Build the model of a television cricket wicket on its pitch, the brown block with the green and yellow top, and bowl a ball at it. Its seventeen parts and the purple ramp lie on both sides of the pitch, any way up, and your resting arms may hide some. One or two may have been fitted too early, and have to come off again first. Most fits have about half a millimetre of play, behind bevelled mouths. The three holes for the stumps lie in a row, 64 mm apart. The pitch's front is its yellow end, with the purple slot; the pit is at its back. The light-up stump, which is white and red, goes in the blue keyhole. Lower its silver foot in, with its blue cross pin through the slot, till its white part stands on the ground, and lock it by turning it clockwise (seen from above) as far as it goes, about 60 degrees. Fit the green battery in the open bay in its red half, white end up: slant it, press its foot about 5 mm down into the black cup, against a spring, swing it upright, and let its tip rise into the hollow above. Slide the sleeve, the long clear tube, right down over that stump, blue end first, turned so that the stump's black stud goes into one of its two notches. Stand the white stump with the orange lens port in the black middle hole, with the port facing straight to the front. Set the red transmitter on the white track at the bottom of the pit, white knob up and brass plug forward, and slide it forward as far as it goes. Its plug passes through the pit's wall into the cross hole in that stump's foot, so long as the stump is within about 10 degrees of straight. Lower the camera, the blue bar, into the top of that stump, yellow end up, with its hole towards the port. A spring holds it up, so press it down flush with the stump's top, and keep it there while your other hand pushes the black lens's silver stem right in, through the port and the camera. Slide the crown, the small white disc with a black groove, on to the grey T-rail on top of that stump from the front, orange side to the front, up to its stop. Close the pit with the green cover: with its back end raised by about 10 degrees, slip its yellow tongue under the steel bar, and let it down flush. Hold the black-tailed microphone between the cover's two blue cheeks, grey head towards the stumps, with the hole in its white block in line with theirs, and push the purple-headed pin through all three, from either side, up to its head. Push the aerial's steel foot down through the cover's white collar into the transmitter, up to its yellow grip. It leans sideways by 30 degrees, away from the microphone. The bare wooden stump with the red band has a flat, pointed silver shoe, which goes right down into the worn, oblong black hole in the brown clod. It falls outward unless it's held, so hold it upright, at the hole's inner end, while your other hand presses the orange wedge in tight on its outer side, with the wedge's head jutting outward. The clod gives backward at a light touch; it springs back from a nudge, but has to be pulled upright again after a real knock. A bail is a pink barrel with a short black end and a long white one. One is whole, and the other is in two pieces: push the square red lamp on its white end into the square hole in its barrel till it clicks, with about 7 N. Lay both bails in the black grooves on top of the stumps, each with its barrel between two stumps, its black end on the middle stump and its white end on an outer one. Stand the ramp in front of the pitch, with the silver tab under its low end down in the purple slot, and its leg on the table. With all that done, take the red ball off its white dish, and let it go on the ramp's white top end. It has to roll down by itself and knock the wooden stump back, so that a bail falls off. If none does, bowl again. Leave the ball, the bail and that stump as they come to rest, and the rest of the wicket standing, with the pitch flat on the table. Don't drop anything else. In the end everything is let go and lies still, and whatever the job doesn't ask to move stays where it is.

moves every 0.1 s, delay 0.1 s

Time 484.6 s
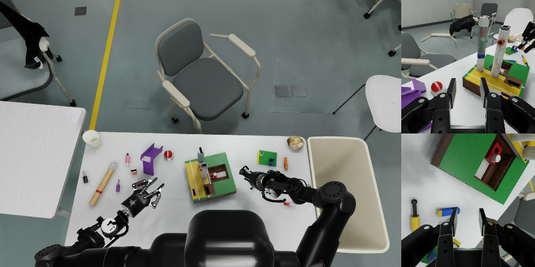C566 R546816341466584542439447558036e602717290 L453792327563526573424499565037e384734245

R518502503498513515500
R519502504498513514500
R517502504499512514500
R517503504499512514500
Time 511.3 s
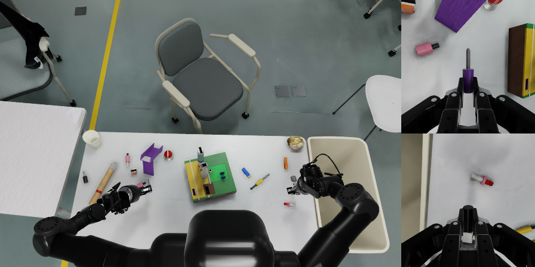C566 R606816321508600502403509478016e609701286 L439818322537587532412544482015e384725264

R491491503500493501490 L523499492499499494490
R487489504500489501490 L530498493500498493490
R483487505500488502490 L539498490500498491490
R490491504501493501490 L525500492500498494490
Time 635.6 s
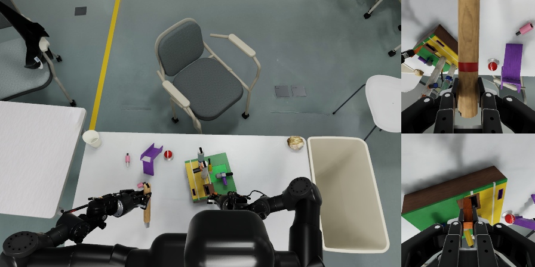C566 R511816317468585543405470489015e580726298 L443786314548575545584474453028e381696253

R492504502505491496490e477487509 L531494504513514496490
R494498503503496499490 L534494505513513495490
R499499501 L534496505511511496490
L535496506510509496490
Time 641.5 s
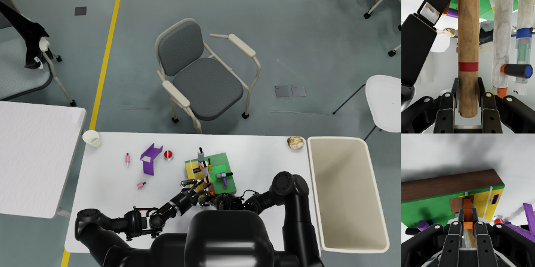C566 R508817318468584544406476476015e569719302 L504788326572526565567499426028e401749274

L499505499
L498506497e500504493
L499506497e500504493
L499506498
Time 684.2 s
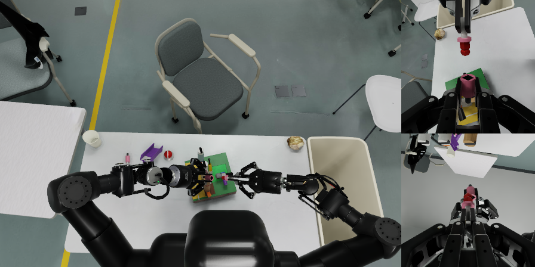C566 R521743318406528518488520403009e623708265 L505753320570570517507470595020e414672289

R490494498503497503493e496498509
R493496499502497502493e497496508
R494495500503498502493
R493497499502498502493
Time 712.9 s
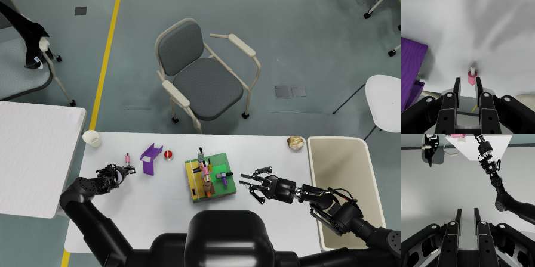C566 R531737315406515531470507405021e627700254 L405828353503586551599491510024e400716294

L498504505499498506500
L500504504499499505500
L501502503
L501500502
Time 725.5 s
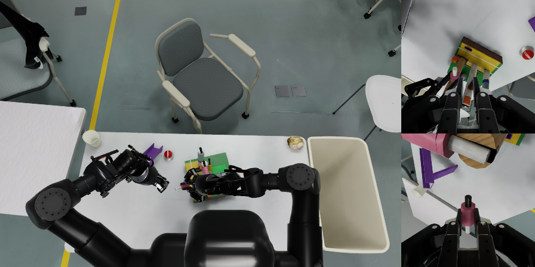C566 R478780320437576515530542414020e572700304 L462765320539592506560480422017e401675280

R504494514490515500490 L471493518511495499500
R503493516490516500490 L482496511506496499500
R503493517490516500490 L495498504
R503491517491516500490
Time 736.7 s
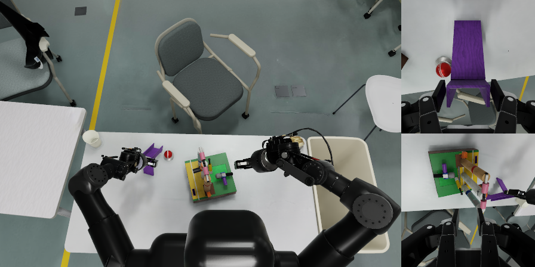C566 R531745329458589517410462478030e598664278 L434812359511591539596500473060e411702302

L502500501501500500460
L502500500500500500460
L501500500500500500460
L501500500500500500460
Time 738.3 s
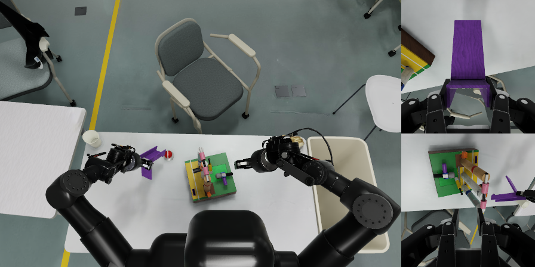C566 R531745329458589517410462478030e598664278 L436792350524592532589492456053e403689292

L499479477500514491490
L500483478501514490490
L503489477503515490490
L504493476503515491490
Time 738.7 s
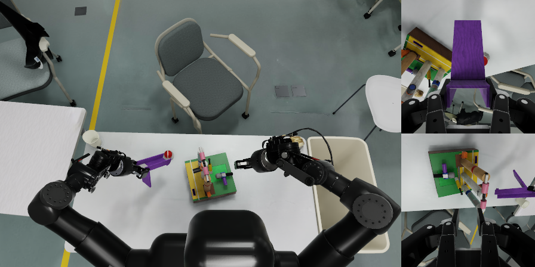C566 R531745329458589517410462478030e598664278 L437785339543587524575481436053e396686283

L508498476504515491490
L510502478506515491490e488511488
L514509475506514492490
L516513476507514493490
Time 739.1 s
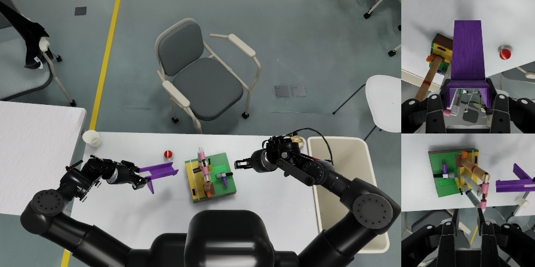C566 R531745329458589517410462478030e598664278 L442785329560578518553479418053e391689278

L520517478508514495490
L522520480508513497490
L517515485505509498490
L517516488504507499490
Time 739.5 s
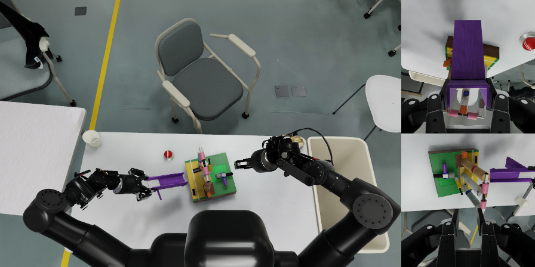C566 R531745329458589517410462478030e598664278 L450791321567573515536486408053e391694280

L518518490506507500490
L519518487505507500490
L515514490504505500490
L509508494502503499490
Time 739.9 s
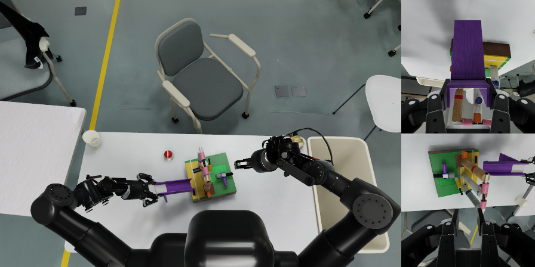C566 R531745329458589517410462478030e598664278 L456797318568571516528495404053e393697284

L506508496501503500490
L505510498502503500490
L506509498
L504508497501501501490
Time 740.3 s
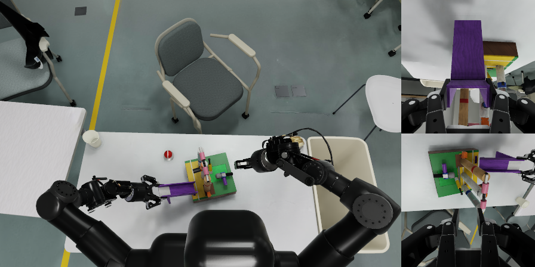C566 R531745329458589517410462478030e598664278 L459800317569571515525496403053e394699287

L503506498502502501490
L503506498
L503506499
L503506499501501500490
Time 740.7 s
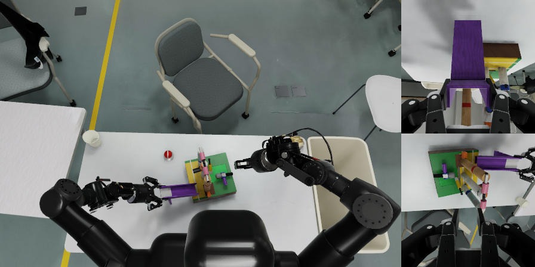C566 R531745329458589517410462478030e598664278 L460803316569571515524498403053e395701288

L502504499
hold
hold
hold
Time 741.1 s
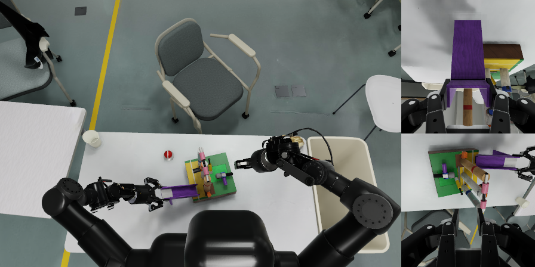C566 R531745329458589517410462478030e598664278 L461804316569571515523499403053e396702289

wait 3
L500503499501500501490
L499506499
L500508497
L500508498
L500507499
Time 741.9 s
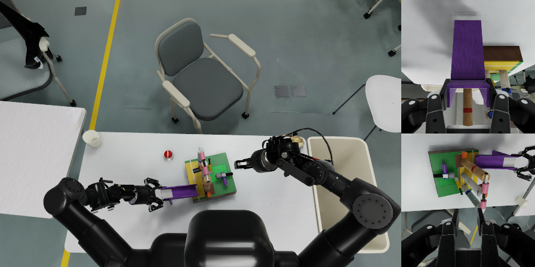C566 R531745329458589517410462478030e598664278 L460806316568571516523500403053e396704290

L500507500
L500506499
L500505498
L500506498
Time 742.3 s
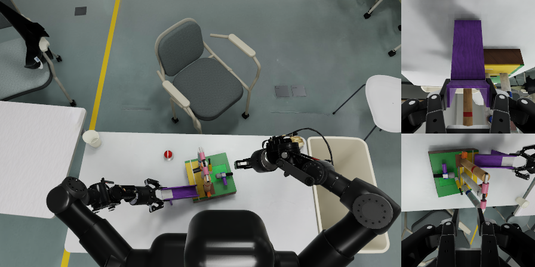C566 R531745329458589517410462478030e598664278 L460809316568571516523500403053e397706291

L500505498
L500502499
hold
hold
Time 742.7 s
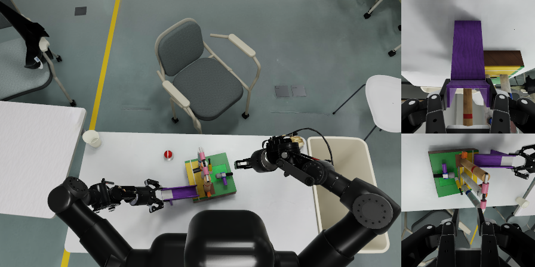C566 R531745329458589517410462478030e598664278 L460810316568571516523500403053e397706291

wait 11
L500500500
L500500500500500500514
L500500500501500500511
L500500500501500500508
hold
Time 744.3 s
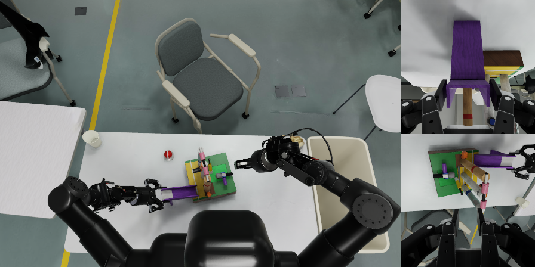C566 R531745329458589517410462478030e598664278 L460810316568571517523501403062e397706291

hold
hold
L491491498
L483483496
L478478498
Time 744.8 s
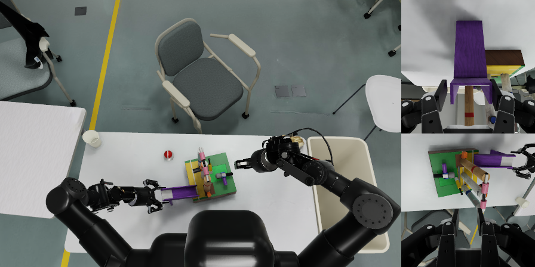C566 R531745329458589517410462478030e598664278 L457807314569571516522500403062e395704288

L478476500502498499500
L474474515506493497500
L470473528509488495500
L473479533508487495500e487500476
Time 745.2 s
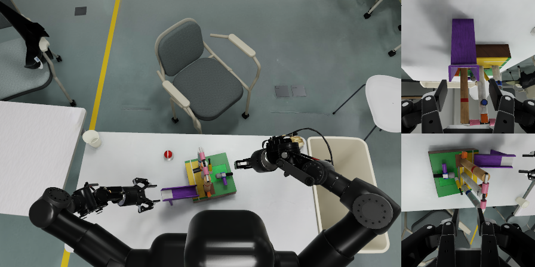C566 R531745329458589517410462478030e598664278 L450798317570568523528504404062e390699281

L478486533506488495500e491504485
L479491529504489496500
L486497515502493498500
L491499519502493497500
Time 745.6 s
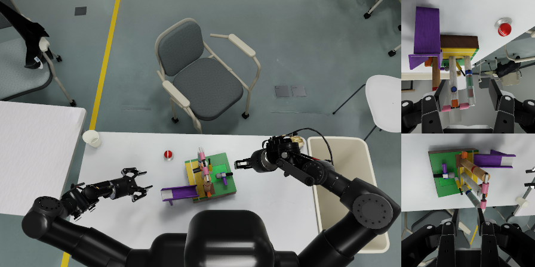C566 R531745329458589517410462478030e598664278 L441792330569560540543510410062e387700276

L491500530503490496500
L491501533503490496500
L498509530501489496500e503518509
L503516530500489497500e504523511
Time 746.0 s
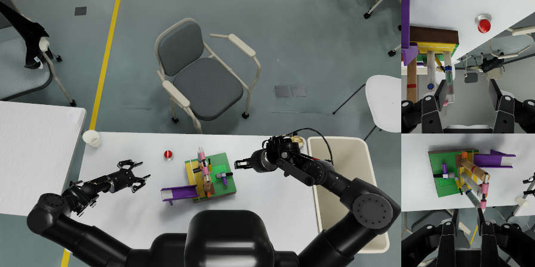C566 R531745329458589517410462478030e598664278 L438791342566554552556511418062e388703278

L504523524498489497500
L509526520497490498500
L515527519496491498500
L518529518496491498500
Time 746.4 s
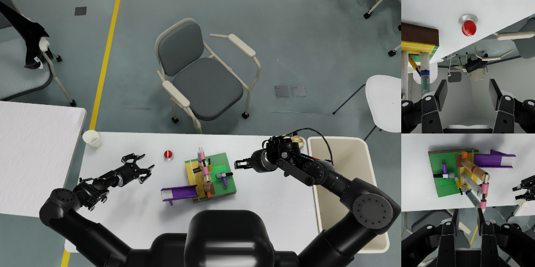C566 R531745329458589517410462478030e598664278 L440799354559552562569508428062e391712284

L513519510498495499500e507519507
L515520507497496500500e508519506
L512527510495492501500
L521531511494492500500
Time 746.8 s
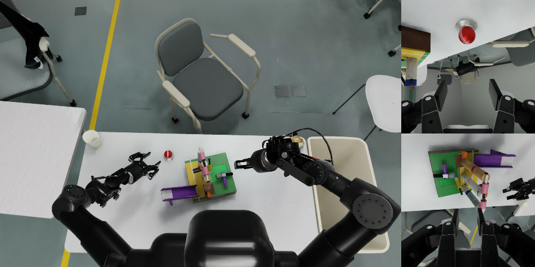C566 R531745329458589517410462478030e598664278 L445808359552555566576505435062e395720288

L516519506497496499500
L515518505496496500500
L512521508495494502500
L516519507495495501500
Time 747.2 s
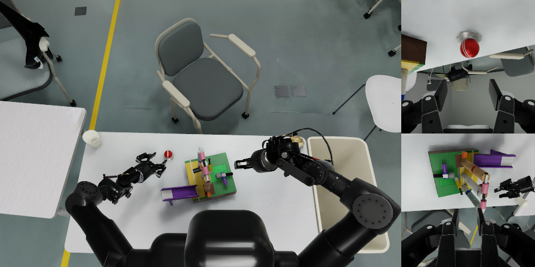C566 R531745329458589517410462478030e598664278 L450817363546559566582502442062e401726293

L513516505496496501500
L508510503497497501500
L507509503497497501500
L505509504496496501500
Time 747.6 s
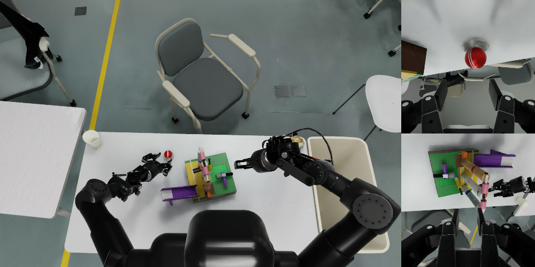C566 R531745329458589517410462478030e598664278 L454822365541564566585500447062e407730296

L506508504496497501500
L505506503497498501500
L504504504498498501500
L504504504498498502500
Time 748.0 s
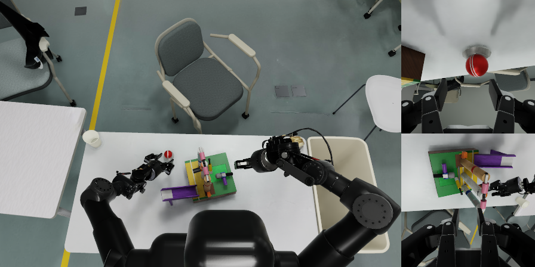C566 R531745329458589517410462478030e598664278 L456826366537568564587499451062e410731297

L504504504498498502500
L504503504498498501500
L502501504
L502499503
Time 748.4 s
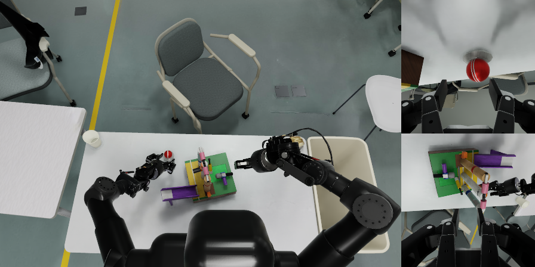C566 R531745329458589517410462478030e598664278 L456828367533570563589499453062e412732298

L501499502
L501499502
L500498502
L501499501
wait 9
L492505504
L487510506
L488510503
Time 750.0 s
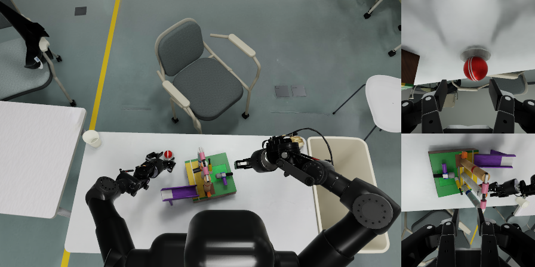C566 R531745329458589517410462478030e598664278 L454829370533570563589500454062e413734299

L498510503
L503510505
L505511504
L504510502
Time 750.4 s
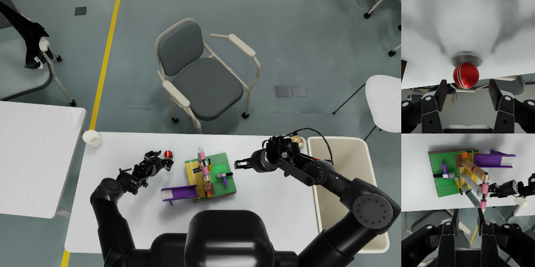C566 R531745329458589517410462478030e598664278 L454832372533570563589500454062e416737298

L503507501
L503506501
L502506502
L502507501
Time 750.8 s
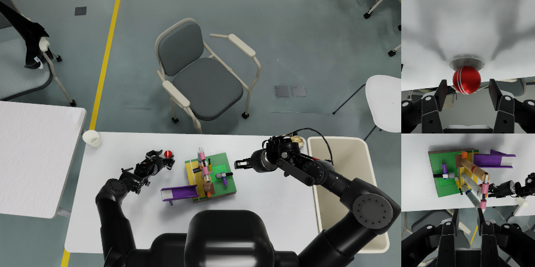C566 R531745329458589517410462478030e598664278 L455834374533570563589500454062e419739299

L503507501
L503505500
L502503498499499499460
L500503498499499499460
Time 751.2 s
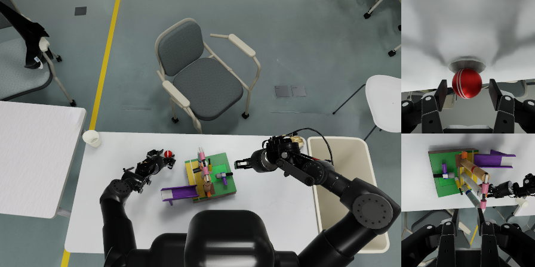C566 R531745329458589517410462478030e598664278 L455835375533570563589499454050e421741298

L499503498499500500460
L499503497500500500460
L499503497500500500460
L499503497499500501460
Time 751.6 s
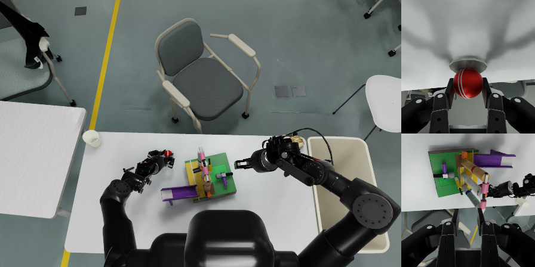C566 R531745329458589517410462478030e598664278 L456835375533570563589499454042e421741298

L499503497
L499502497
L499502497
L499502497
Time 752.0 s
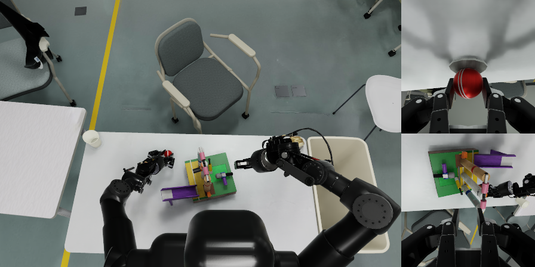C566 R531745329458589517410462478030e598664278 L456835375533570563589499455042e421741298

L499503497
L498503497
L498502498
L499502498
L499503497
L499503497
L499502498
L499502498
L499503497
L498490497
L498477497
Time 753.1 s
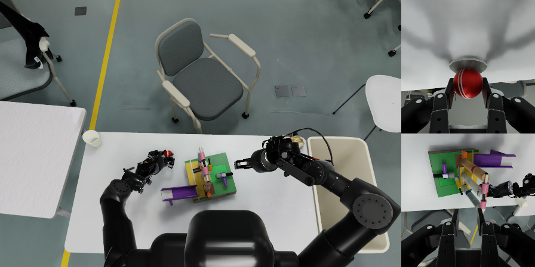C566 R531745329458589517410462478030e598664278 L456835374533571563589499455042e420740299

L499467495500506499490
L500465490499511499490
L503460478498515499490
L506453472498517498490
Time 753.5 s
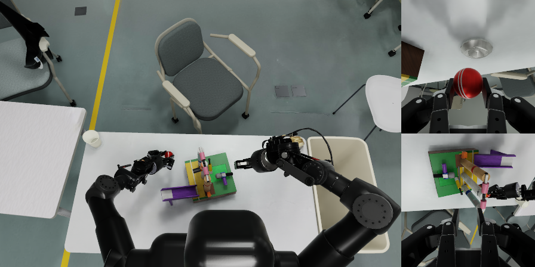C566 R531745329458589517410462478030e598664278 L459822367543572554581495442042e411727299

L507452469499517497490
L507454469500516497490
L509459463501517498490
L510462461502518498490
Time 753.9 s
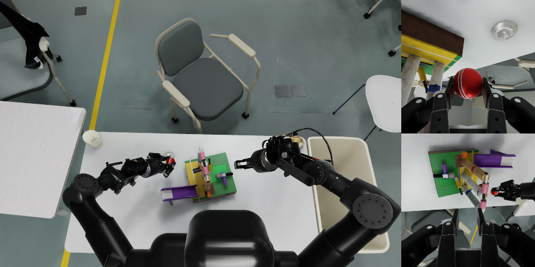C566 R531745329458589517410462478030e598664278 L464805351558571539563491423042e401713295

L507472464502516498490
L504480469503513499490
L503485468502512500490
L502490481501507499490
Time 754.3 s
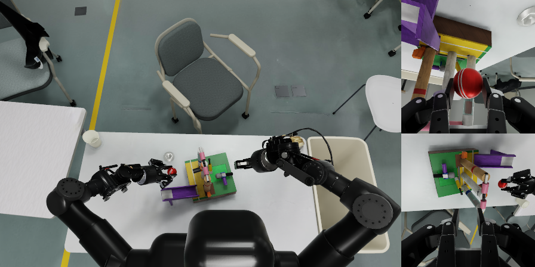C566 R531745329458589517410462478030e598664278 L467797337566570528546492412042e396706290

L499493482502506500490
L499496474503508501490
L500495473502507500490
L499495481502505500490
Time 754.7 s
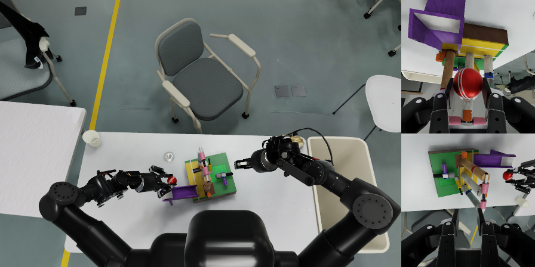C566 R531745329458589517410462478030e598664278 L468795327569569522536494407042e393703287

L498496488502504500490
L497500491501504501490
L497503490501504501490
L497504491501504501490
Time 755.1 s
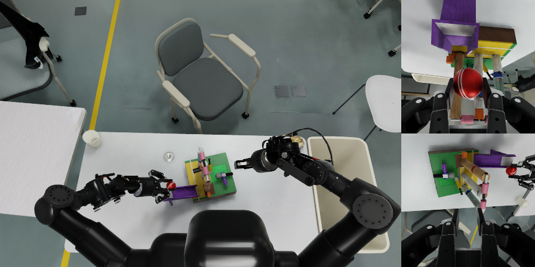C566 R531745329458589517410462478030e598664278 L467794322569570519529497404042e392702284

L497504493501503500490
L498504493501503500490
L497504492
L497503493500502501490
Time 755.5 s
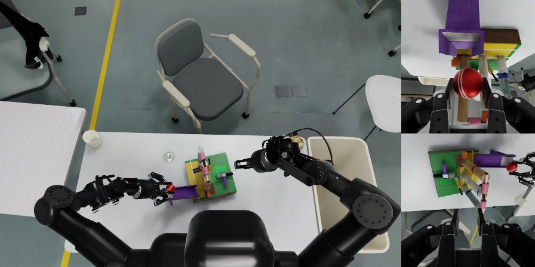C566 R531745329458589517410462478030e598664278 L466795319569570517525499403042e391702284

L497503493501503501490
L498502495
L500501498
L500501499
